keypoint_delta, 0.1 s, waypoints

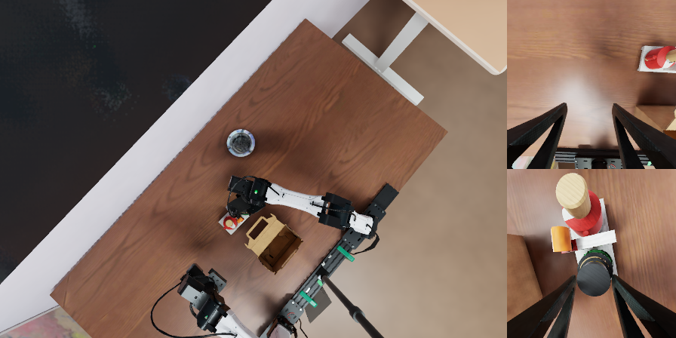R -37 1266 26, -23 93 -28, -56 11 82, 50. L -169 1163 -235, -18 97 16, 67 1 74, 60. Camera 1345, -1 99 13, 100 1 0

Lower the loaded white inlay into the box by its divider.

R501480500495501504500499497 L500500500497501497503501504
